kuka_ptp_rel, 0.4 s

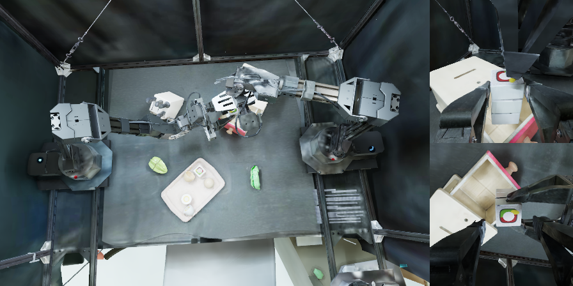R joints -19 3 1 0 85 -123, 125 -107 207, 1 -1 -100, -27 96 -1, 55. L joints 11 24 28 -7 -53 4, 128 -96 166, 27 -96 0, -96 -27 1, 37. Camera -197 -21 1030, 24 -1 -97, -7 -100 0

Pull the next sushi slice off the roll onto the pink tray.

R: PTP_REL {A1 0.11, A2 0.89, A3 4.42, A4 -0.05, A5 -5.38, A6 0.00}
R: GRIP(55.6)
L: GRIP(19.9)
